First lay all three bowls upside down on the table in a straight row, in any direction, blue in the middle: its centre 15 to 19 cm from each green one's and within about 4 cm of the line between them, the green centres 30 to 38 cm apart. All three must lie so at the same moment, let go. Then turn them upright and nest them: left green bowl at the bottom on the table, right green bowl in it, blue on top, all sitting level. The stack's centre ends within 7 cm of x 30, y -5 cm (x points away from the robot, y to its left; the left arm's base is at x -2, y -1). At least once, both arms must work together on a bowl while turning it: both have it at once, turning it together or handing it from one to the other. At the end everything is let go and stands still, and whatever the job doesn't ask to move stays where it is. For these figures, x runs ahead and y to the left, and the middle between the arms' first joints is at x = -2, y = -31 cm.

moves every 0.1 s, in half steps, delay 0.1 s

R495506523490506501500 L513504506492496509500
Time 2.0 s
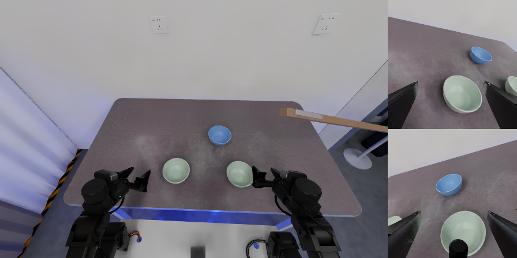C550 R564647322478536591593536508089 L445652325544532584588466466089

R491512546480512502500 L527508509485494517500
R489524580475520503490 L548522522475486529486
R486532599472522504490 L563538531468480537486
R485544610472522504482 L576552537468476541478
R483546609476522504487 L581558540469476540485
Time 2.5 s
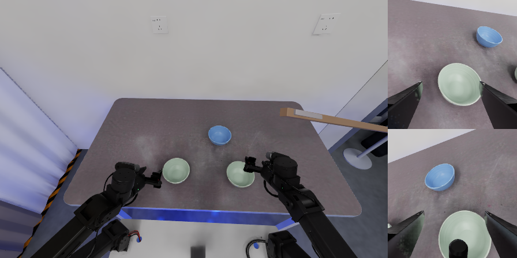C550 R561654338486555582593536492078 L458658329533555576594479474073

R481550608478520505482 L587560539470478538479
R481548608478520505488 L588562537470480538486
R481552608476520504482 L587560534469482540488
R481556605476518504487 L586560531466482540494
R480560602472520504492 L568546523470484538500
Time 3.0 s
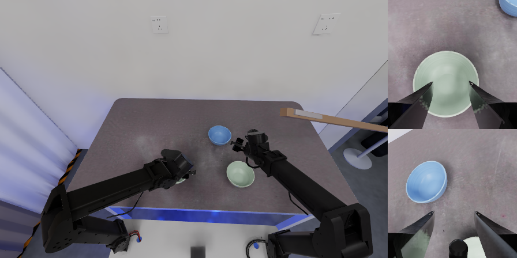C550 R556667363495571570589535471050 L481673338502580560599506489046

R481560601470520503500 L549532516472486534500
R484550588468520502500 L524516507481490528500
R487544576468520502500 L511512502484492523500
R491530549471516501500 L500506496491496515500
R497524528477514500500 L498506496495498509500
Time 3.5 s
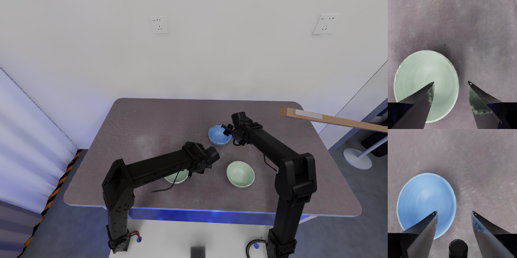C550 R551677387501584554583529452045 L491678342481588544597524495044

R501516510485508498500 L496504495
R503514499492504498500 L498506496
R503512495495502497500 L498506496
R503510499 L498506496
R503510499 L499504497
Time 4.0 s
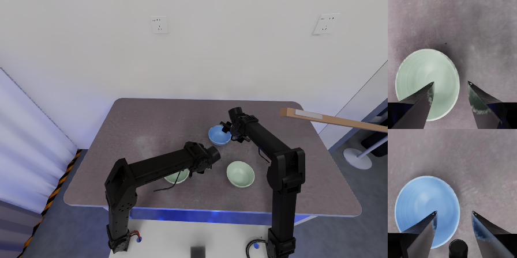C550 R551678389503588548581526447045 L491678342479588543596526495044

R503510499
R503508499
R500504500
hold
hold
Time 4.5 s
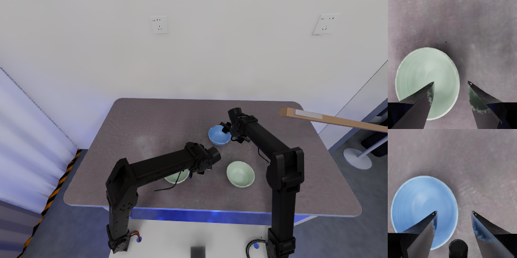C550 R551679389504588546581524446045 L491679341478588542596527495044

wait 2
R497522505 L497526505
R497542510 L493552508
R498556508500500500486 L496570507500500500486
R498558503502500501486 L500572507501500498486
R498532503502500501462 L504544505502502497462
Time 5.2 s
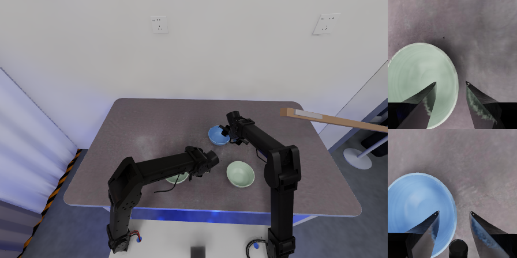C550 R551687390504589546581524446036 L490688342477588542596527495035

R498512503502500501468 L501516505501502498468
R498500503502500501483 L501500505501500498483
R498498503502500501494 L501500503501500498494
R498498503502500501494 L501498503501500498494
R498498503502500501494 L501498503501500498494
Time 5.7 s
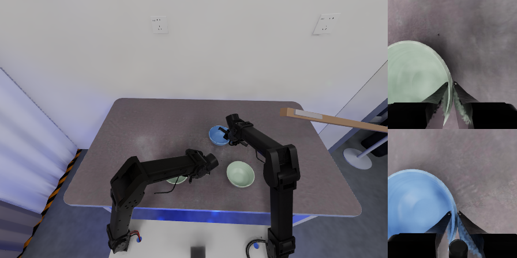C550 R551690390504589546581524446008 L490692342478588543596527495006

R515478507505500499494 L505480515500500496494
R533458508509498496494 L511462528501500491494
R563428512513498494494 L520452547503498469494
R586410517517498492494 L525456555502496450494
R597412517515496490494 L537458569502496438494
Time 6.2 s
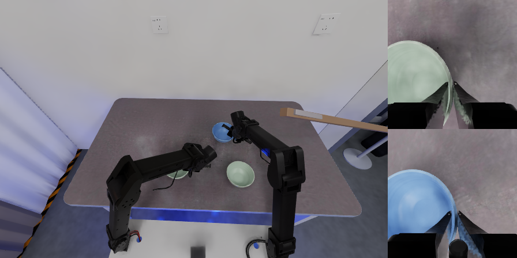C550 R558682392506586551581525447008 L492686348488589544599514498006

R597416517515494490494 L547458577503498437494
R585432514514492492494 L552458588504498435494
R577444512513492494494 L557450595506498433494
R557462511512492496494 L560450602507498431494
R538472511512492496494 L560454602507498431494
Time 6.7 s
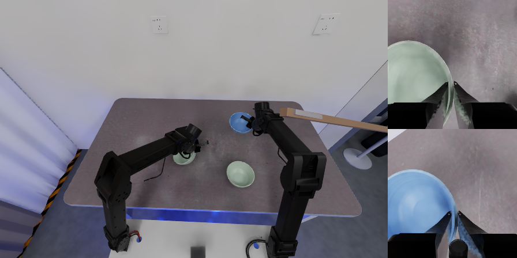C550 R580668395511580559583525450008 L500677368529584547594466503006

R514482508509494496494 L560456602507496431494
R502490504505496499494 L560452602507496431494
R497492501 L557454598508498430494
R496490500 L553456593508498430494
R495490501 L548460583508498430494
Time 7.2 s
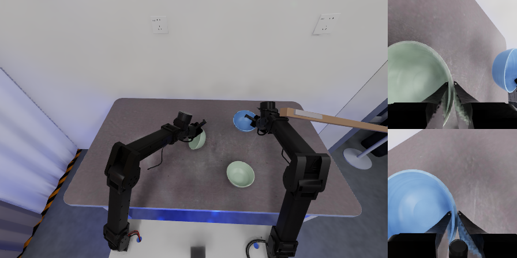C550 R584666396512577562584525453008 L511670392562558552566425506006

R496490502 L546460575508498430494
R497494501 L538466561509496431494
R497496501 L531470549510496429494
L522476530509498435494
L512484514508500444494
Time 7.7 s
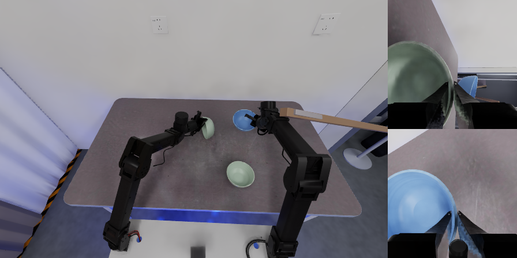C550 R583665396511577563585526454008 L518667408578519559520402505006

L503502502507502458494
L498520496508504467494
L499530495508504479494
L504526493508504486494
L507522492503504495494
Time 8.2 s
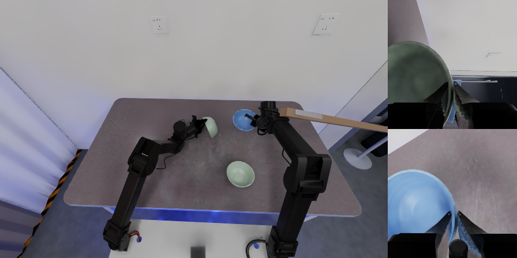C550 R583665396511577563585526454008 L518670410579494561493400500006

L507522492
L509520494496504502494
L509520494496504502494
L507520492496504502494
L508520491496504502494
L507520492
L506518494
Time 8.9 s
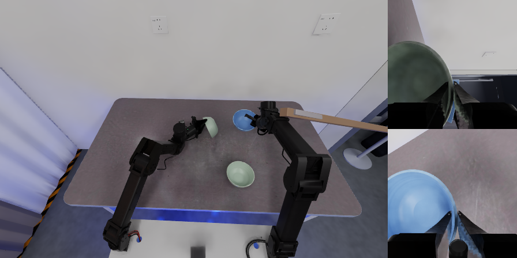C550 R583665396511577563585526454008 L518670410579491560490401498006

L506516494496504502494
L505516496
L505514496
L503514495
L503512495
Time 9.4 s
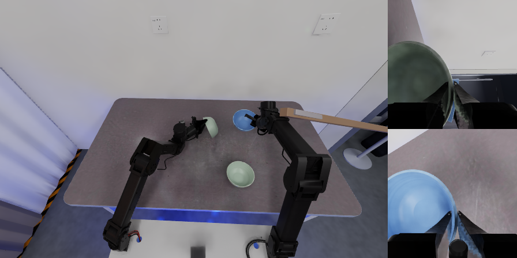C550 R583665396511577563585526454008 L518670410580490560490401497006

L503512495
L502512497
L502512497
L502510497
L502510497
L502510497
L502510497
L502510497
L502510497
L502510497
L498508496497502498494
L491506495499502495494
L485508493498502496514
L482512496497502501500
L473514498495500509500
L461508502497496512493
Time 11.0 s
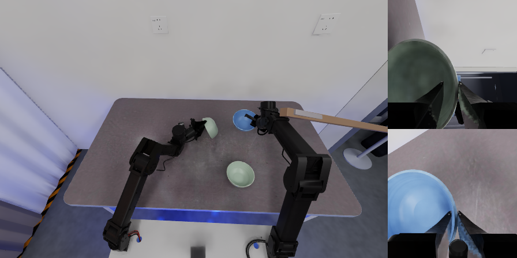C550 R583665396511577563585526454008 L517672407581491558489401499019

L456512504498496515500
L456516504500496516500
L462510512498496515516
L468496522499498513515
L468480525503494511526
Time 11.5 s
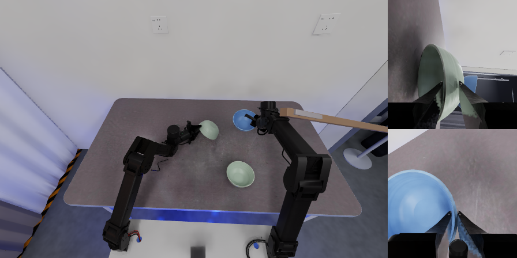C550 R583665396511577563585526454008 L510681406583508556503400509024

L461474526505490510518
L461476526506490513527
L466476526506490513518
L469478528504490516527
L472478530500490519518
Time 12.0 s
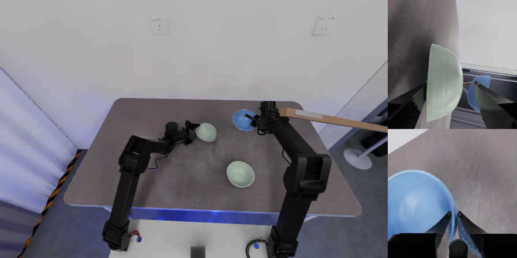C550 R583665396511577563585526454008 L506685405582522552515403518066

L476486532496490526517
L476492535496490530508
L478494533495490535500
L480496532494490536500
L478490529498490529500
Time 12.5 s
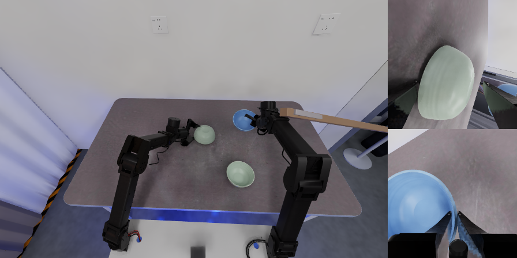C550 R583665396511577563585526454007 L504691405575549545537413533087

L471490525502490524500
L456476515508490514500
L447464510511490509500
L452460518513488506500
L447440526517488503500
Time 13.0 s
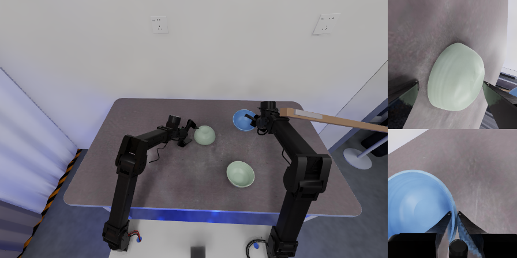C550 R583665396511577563585526454007 L500692401569561540547421539086

L438418528520490503500
L451420534522492499500
L473432540524492498500
L493450535522494499500
L494454536522494499500
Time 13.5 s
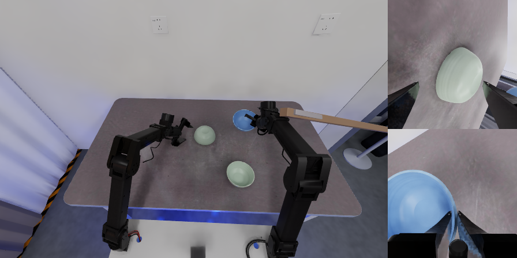C550 R583665396511577563585526454007 L492688400567563540548423542087

L492452540523494497500
L492450540524492498500
L493456535520494498500
L494468525514496499500
L495486511507498500500
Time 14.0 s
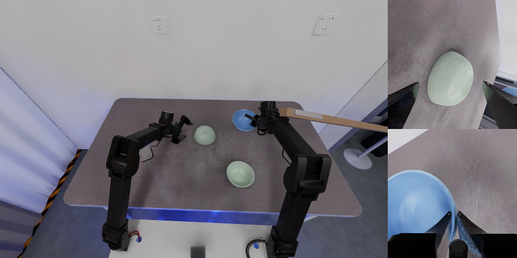C550 R583665396511577563585526454007 L492683403567559545547420537087

L498496503
hold
hold
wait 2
L508500491506508506500
L515500479513518510500
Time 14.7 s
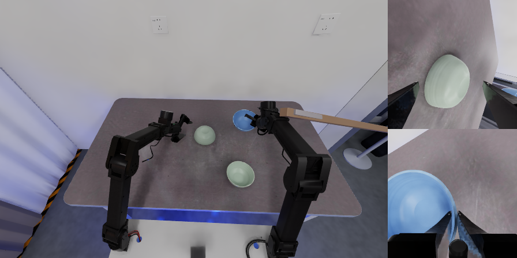C550 R583665396511577563585526454007 L492682404566558547547419535087

L533500457522534518500
L544500443526544523500
L554500430528548527492
L557500425530548528492
L560500420530548528489
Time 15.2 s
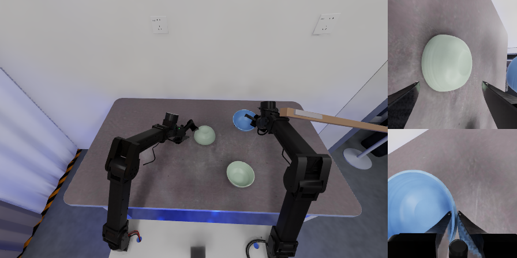C550 R583665396511577563585526454007 L500682393569561539565424504082

L560500417530548528493
L562500414530548528489
L563500412532548529492
L565502408531548530490
L563502407529548529493
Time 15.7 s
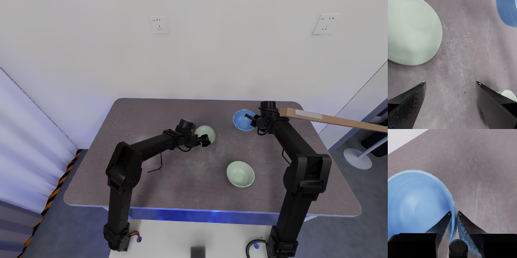C550 R583665396511577563585526454007 L516681374568567529572443461065

L564500406529548529490
L563498407530546528493
L565496408530546528489
L564496410530548528492
L562498414530548528493
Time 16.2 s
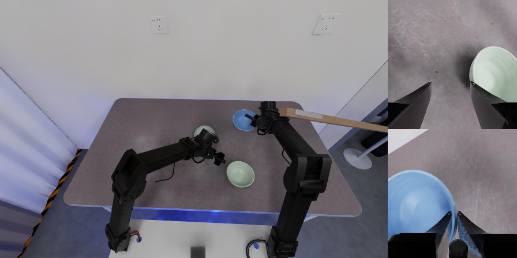C550 R583665396511577563585526454007 L532680352562576521559473424049

L559504414527546528500
L554506418527546528500
L551504421529546529500
L546504428529546529500
L545506429529546529500
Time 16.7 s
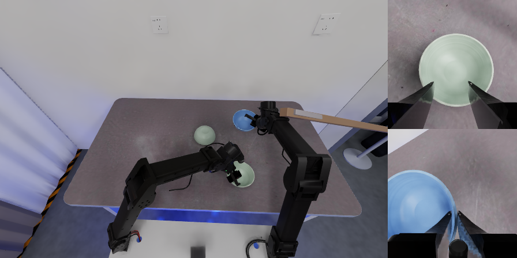C550 R583665396511577563585526454007 L547678333553583519529504404045

L535508442526542527500
L525510452522536525500
L514508469515526518500
L508508479510518515500
L502506489504510509500
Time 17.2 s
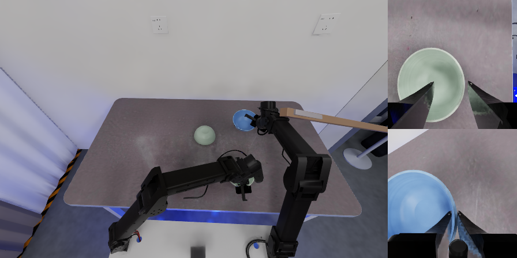C550 R583665396511577563585526454007 L555679322544587521498524403045

L498506492500504504500
L499506495
L499506495
L499506495
L500506496
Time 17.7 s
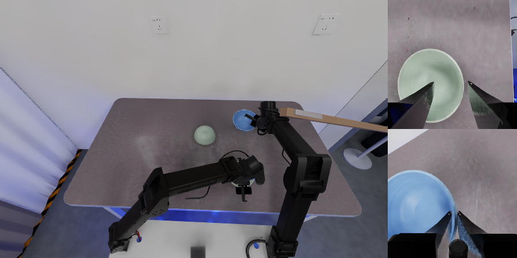C550 R583665396511577563585526454007 L555679322543588522495526404045

L500502496
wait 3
L502526497
L504552493
L503566495500500500485
L505566499501500498485
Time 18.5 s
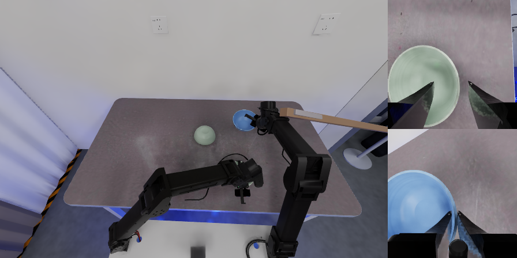C550 R583665396511577563585526454007 L554686321541589521494525403042

L508536502502498497461
L507512504502498497469
L505496503502500497483
L503496502501500498495
L503496502501500498495
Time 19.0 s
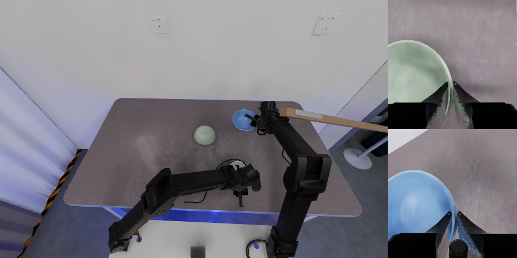C550 R583665396511577563585526454007 L555693320541589521494525403006

L503496502501500498495
L499476502497496493495
L495458504495492490495
L492452505485480475495
L490460505473472463495
L490466505468466457495
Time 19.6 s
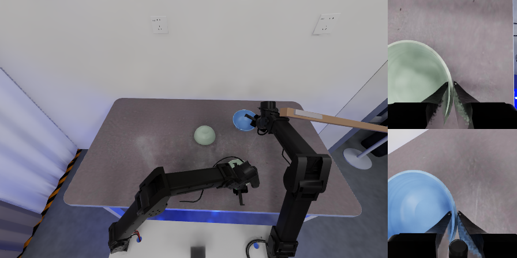C550 R583665396511577563585526454007 L553687320548585519504520402006

L494462506468464452495
L497456505469464451495
L496454507467464450495
L492454509467462450495
L489454510469462451495
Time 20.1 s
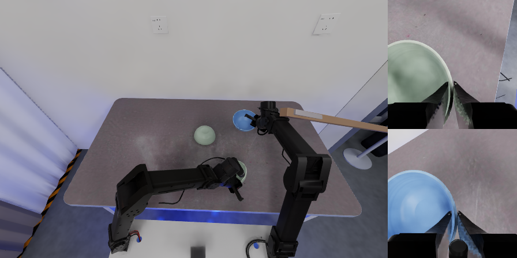C550 R583665396511577563585526454007 L549680321570570517534489407006

L489454510469464451495
L488454512469464451495
L487456511469464451495
L486456512469462451495
L486456512470462449495
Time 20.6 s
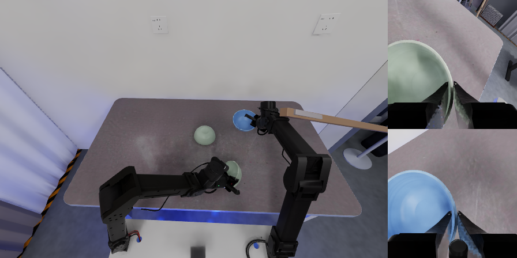C550 R583665396511577563585526454007 L545674322585547525548453426006

L484458514470462449495
L484460511470462449495
L483462513469462451495
L483466513469462451495
L483470513469462451495
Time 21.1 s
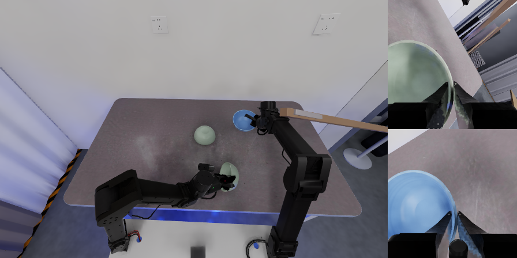C550 R583665396511577563585526454007 L541668323588524542543421455006

L484478511469462451495
L485482510469462451495
L485488510469462451495
L485490510468460452495
L486496508472464457495
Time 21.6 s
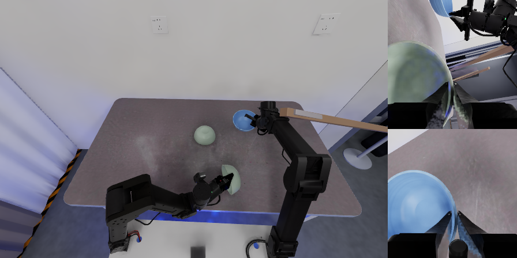C550 R583665396511577563585526454007 L539665324578506563519403486006

L489498507476470462495
L490516505488482469495
L486532503499492474495
L490536501505496484495
L496526502505498489494
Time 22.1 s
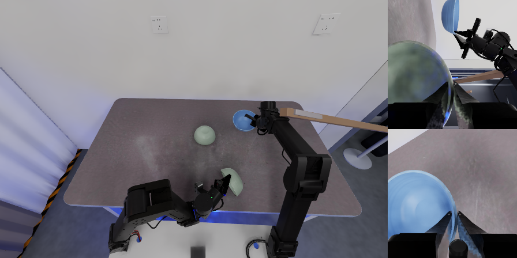C550 R583665396511577563585526454007 L537669325567495574495400499006

L499526502
L499522502500500507494
L499520502499500509494
L499522502498500511494
L499522502498500511495
L499522502498500511495
L499520502499500509495
L499520502499500509494
L499518502499500509494
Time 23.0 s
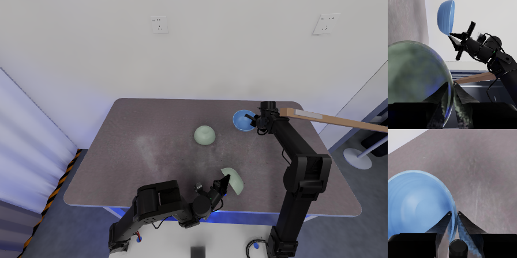C550 R583665396511577563585526454007 L537670325566489574487401497006

L499518502499500509494
L498516499499500509494
L498516499500500507494
L500516500500500507494
L500512500
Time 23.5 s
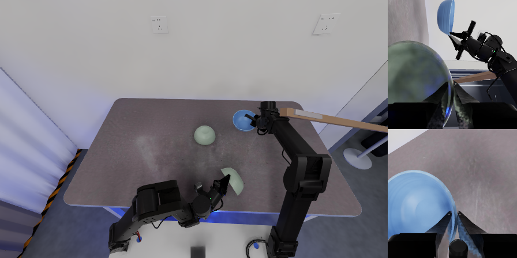C550 R583665396511577563585526454007 L537670325567489574488401496006

L500510500
L500512500
L500512500
L500512500
L499512502
L500512500
L500512500
L499512502
L500512500
L494510499499498502495
L486508496501498498495
L484510492500500500514
L482514491
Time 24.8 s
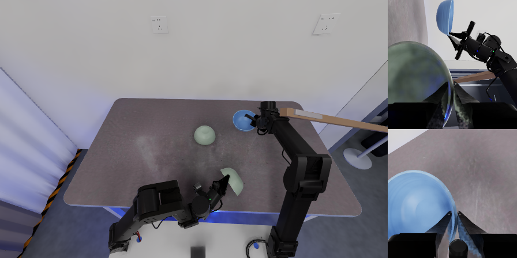C550 R583665396511577563585526454007 L535670325567488574488401496007

L478516489497500510500
L473508486495500511493
L471510482494500513500
L474514482493502512500
L476510493490502508516
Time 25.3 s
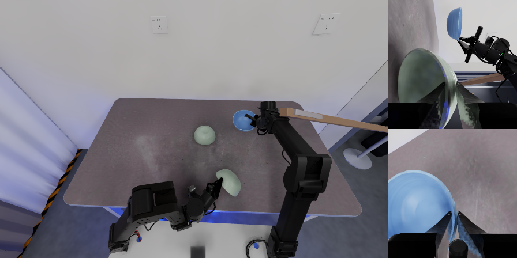C550 R583665396511577563585526454007 L529675323566498575499400499014

L475504506489502507515
L481492505488500500526
L488472497492500490518
L492472493489500491527
L494476494488500493518
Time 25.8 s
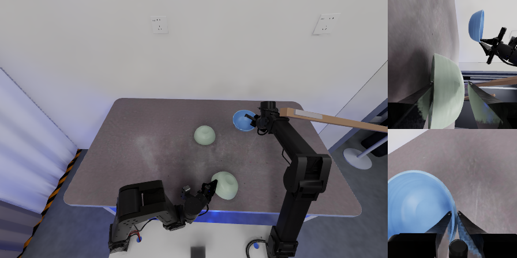C550 R583665396511577563585526454007 L522683323565517574516402509049

L499478497484500495527
L504476500484500495518
L507484504478500501517
L513488506474498505508
L513494506470498507500
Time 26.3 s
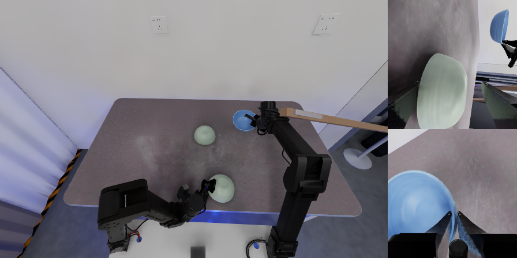C550 R583665396511577563585526454007 L519688322561538570530408525085

L512498503471498508500
L511492497476498504500
L507488492481498500500
L495474478489498495500
L489464472496498491500
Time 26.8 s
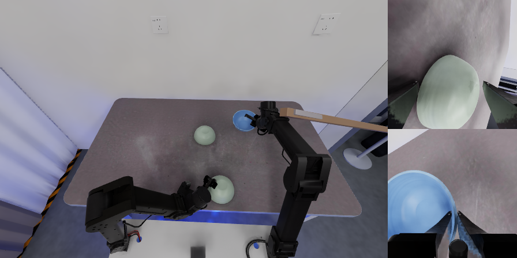C550 R583665396511577563585526454007 L517692321552560561542420542087

L497460477501500487500
L492438486503498483500
L479416488504496482500
L494424494505496480500
L511448505505496480500
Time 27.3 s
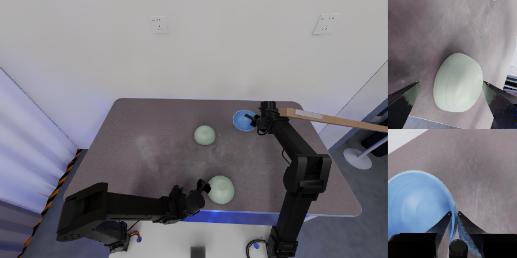C550 R583665396511577563585526454007 L509687315551563558546423544087

L522462506505496480500
L525460508505496480500
L527454509506496478500
L527454509506496478500
L524460507505498480500
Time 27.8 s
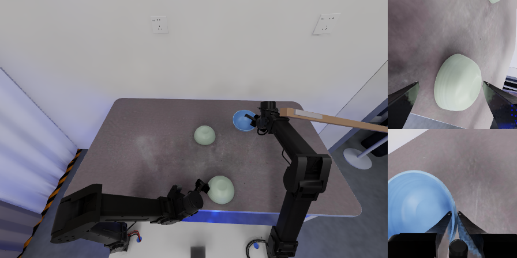C550 R583665396511577563585526454007 L508686315551563559545422544087

L516474505503498488500
L510486503501500494500
L504494500
hold
hold
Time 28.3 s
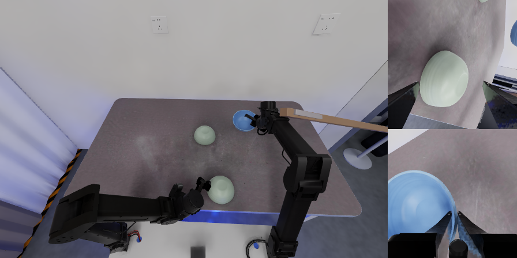C550 R583665396511577563585526454007 L511682316554558561539419543087

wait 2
R481488489510498495494 L498494515495490497500
R461476479521496489494 L495488532490478494500
R426464464535492481494 L487460560484464492490
R404458458545492476494 L478438578479456492490
R394468452548494475494 L475420583479454492482
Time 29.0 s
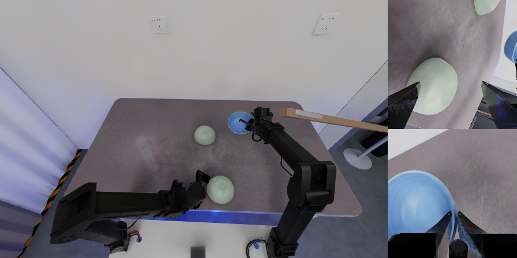C550 R573663390514567573589524461007 L510676323548559564527420553081

R395476450548496475494 L473420579478458494487
R398484448547498477494 L474420578477460495480
R398486448546498479494 L474422578477464495486
R399488446547496480494 L475426576477464495481
R398488445547496480494 L476430579477464495487
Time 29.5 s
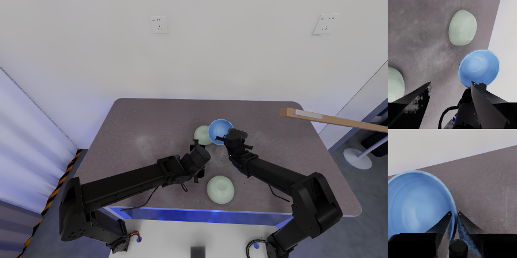C550 R545663376517536592596516476007 L506653344531565569500427569050

R412490451545498480494 L476440586475460494492
R425490457542498481494 L474450592472456492500
R455486470533500487494 L475484583474458493500
R472486481527502491494 L479514569474462493500
R491488492515502495494 L488532547479472496500
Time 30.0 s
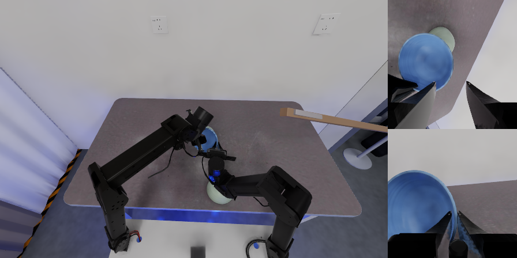C550 R526662366515505599599507485007 L503639367515573566471439574040

R500494496505502499494 L490534532483480497500
R503496499 L495522511489490498500
L496514502493496500500
L498508496
L498508496
